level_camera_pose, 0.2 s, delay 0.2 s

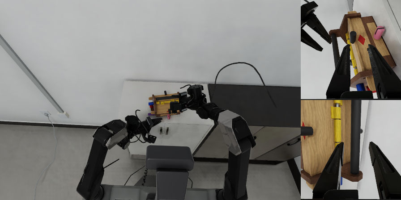R 132 784 537, -58 56 59, -9 -77 64, 37. L 53 847 436, 88 17 45, -18 98 -3, 25. Camera 927, 0 83 56, 100 0 0
R533696384442556559491423564037 L513712359588517545482598497025

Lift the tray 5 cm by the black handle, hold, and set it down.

R537689380442555560492423563038 L513712359588518545482598497026
